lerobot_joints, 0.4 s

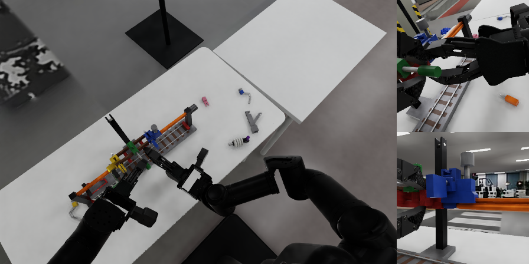R joints 152 -154 -106 -87 -144 -47 27, 597 -54 149, 98 21 0, -1 2 -100, 27. L joints -106 22 -146 -93 -6 1 11, 555 -11 181, 40 -67 -63, 5 70 -71, 17. Camera 242 6 1053, 28 -27 -92, -69 -72 0
{"right_j1.pos": 152.1, "right_j2.pos": -154.0, "right_j3.pos": -105.6, "right_j4.pos": -87.4, "right_j5.pos": -144.3, "right_j6.pos": -47.5, "right_j7.pos": 26.6, "right_grip.pos": 32, "left_j1.pos": -105.5, "left_j2.pos": 22.3, "left_j3.pos": -146.0, "left_j4.pos": -92.8, "left_j5.pos": -5.7, "left_j6.pos": 1.2, "left_j7.pos": 11.1, "left_grip.pos": 20}

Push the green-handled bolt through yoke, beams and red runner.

{"right_j1.pos": 152.1, "right_j2.pos": -154.0, "right_j3.pos": -105.6, "right_j4.pos": -87.4, "right_j5.pos": -144.3, "right_j6.pos": -47.5, "right_j7.pos": 26.6, "right_grip.pos": 0, "left_j1.pos": -104.7, "left_j2.pos": 22.1, "left_j3.pos": -145.9, "left_j4.pos": -88.4, "left_j5.pos": -7.1, "left_j6.pos": -4.1, "left_j7.pos": 12.6, "left_grip.pos": 0}
